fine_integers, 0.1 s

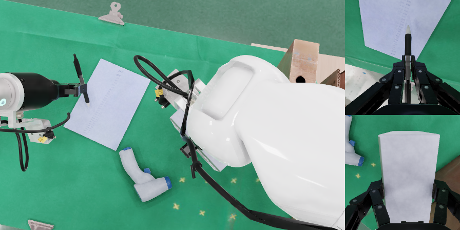R 472 -93 210, 21 2 -98, 80 -58 16, 64. L 555 218 88, 45 -24 -86, 0 96 -28, 9. Camera 283 -66 895, 29 6 -95, 21 -98 0
47229,-9280,21029,27113,13925,2992,6402,55485,21829,8805,-940,26539,-3708,943

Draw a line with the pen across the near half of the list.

47230,-9275,21031,27121,13901,2984,2178,57483,21726,8148,2688,25643,-2133,0
